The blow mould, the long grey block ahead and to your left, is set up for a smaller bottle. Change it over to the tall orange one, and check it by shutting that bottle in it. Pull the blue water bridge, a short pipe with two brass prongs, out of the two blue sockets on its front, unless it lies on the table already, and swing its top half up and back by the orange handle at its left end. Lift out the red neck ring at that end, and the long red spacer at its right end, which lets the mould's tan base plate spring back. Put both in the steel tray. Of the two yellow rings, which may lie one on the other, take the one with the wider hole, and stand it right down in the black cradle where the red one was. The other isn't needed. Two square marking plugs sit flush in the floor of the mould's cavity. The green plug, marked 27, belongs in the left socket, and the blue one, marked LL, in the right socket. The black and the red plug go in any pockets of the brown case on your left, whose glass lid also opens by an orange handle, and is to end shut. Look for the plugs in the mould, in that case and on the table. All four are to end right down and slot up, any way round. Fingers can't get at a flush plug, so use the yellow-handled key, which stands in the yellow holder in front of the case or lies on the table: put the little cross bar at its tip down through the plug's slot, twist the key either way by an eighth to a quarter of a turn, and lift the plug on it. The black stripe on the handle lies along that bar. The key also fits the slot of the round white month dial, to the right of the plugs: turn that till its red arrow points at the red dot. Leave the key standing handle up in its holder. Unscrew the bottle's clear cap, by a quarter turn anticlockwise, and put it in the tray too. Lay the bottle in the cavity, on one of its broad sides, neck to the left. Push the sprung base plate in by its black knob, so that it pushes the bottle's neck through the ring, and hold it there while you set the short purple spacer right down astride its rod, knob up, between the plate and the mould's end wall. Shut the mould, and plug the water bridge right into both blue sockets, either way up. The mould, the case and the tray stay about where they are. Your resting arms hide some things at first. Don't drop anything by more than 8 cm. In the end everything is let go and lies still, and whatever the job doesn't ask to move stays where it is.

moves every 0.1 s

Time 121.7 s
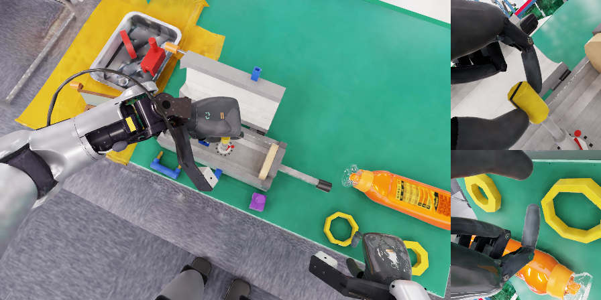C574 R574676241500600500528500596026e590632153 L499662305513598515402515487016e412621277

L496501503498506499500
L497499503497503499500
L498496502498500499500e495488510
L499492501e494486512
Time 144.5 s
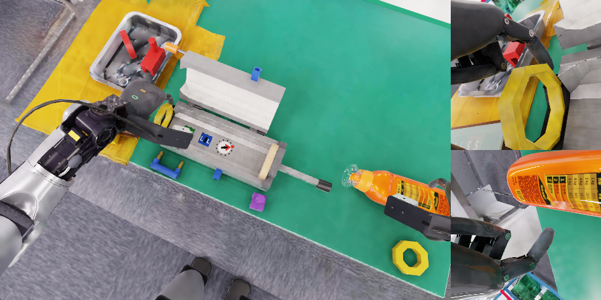C574 R612658266513599495537500593092e607621180 L458674323500600503459502409085e401631253

R506525524 L500500500500500500512
R507526526 L498499501
R504525517 L499486501
R501522507 L499472501
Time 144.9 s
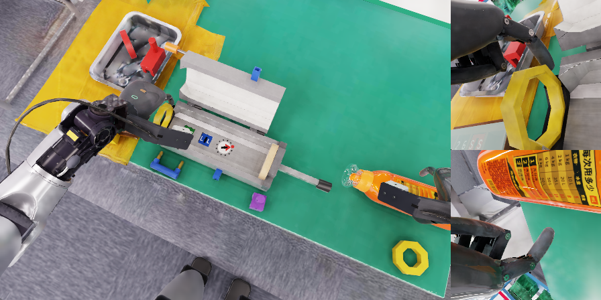C574 R615667274514599495536500593092e605620188 L458673322500600502459501409091e401631253

R501523501 L499465503
R501523500 L498465504
R500522499 L499478504
R499521499 L499491504
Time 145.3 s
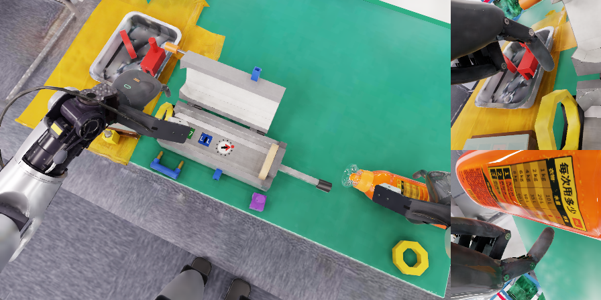C574 R617677274514599495536500593092e603621189 L458661323500600502459502409091e400630255

R498514499500499501483 L499498502
R497506498500499501483 L499498502
R497503498500499501478 L499498502
R497503497499500500486 L499498502
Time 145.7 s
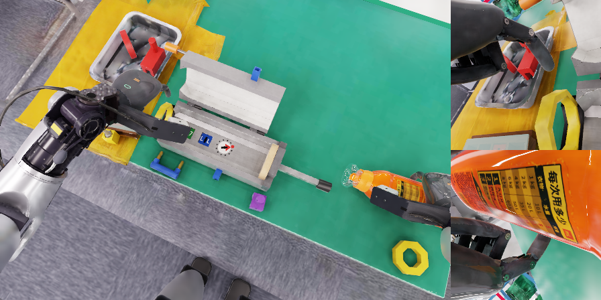C574 R617679274513599496536499593079e602621189 L458661323500600502459502409091e400630255

R498503498499500500488 L499498502
R498503498499500501488 L499499502
R498501498499499501488
R498499498
